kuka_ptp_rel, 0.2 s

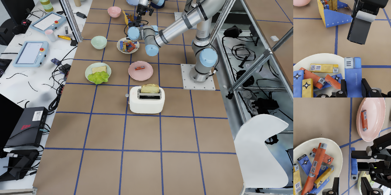R joints 103 -74 119 -166 -53 -152, 512 41 177, 26 67 -69, -1 72 69, 34. L joints -84 -104 -116 -55 46 96, 516 109 135, 0 -70 -72, -100 -4 4, 25. Camera 456 1138 999, -4 -49 -87, -100 -1 5

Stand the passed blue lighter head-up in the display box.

R: PTP_REL {A1 0.24, A2 0.01, A3 -0.03, A4 -0.14, A5 -0.10, A6 0.27}
R: GRIP(34.5)
L: PTP_REL {A1 -0.02, A2 0.00, A3 -0.06, A4 0.05, A5 -0.23, A6 0.83}
L: GRIP(0.2)
